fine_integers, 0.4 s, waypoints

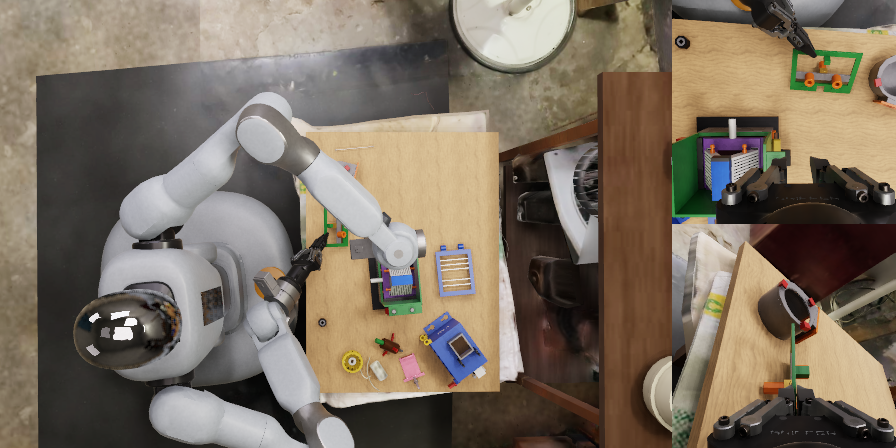R 360 117 73, 59 65 -49, 68 -8 73, 3. L 493 83 242, 0 1 -100, 2 100 1, 23. Camera 343 132 1992, 2 1 -100, 99 -12 2
35985,11678,7287,16309,20829,15530,328,49250,8268,24218,-371,-31366,-82,2274

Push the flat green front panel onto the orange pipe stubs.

36308,11399,10005,16304,20857,15479,0,49247,8272,24212,-381,-31353,-92,2350
